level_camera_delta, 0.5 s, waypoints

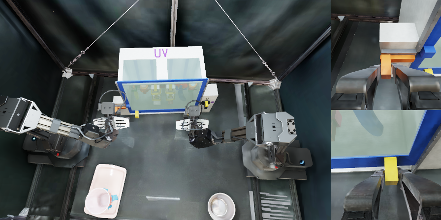R 127 944 381, -3 56 83, 100 0 4, 16. L -228 877 364, -2 58 82, 100 -1 3, 14. Camera 1000, 1 92 39, 100 -1 0

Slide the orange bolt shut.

R501530499499500500484 L497499500500499501486
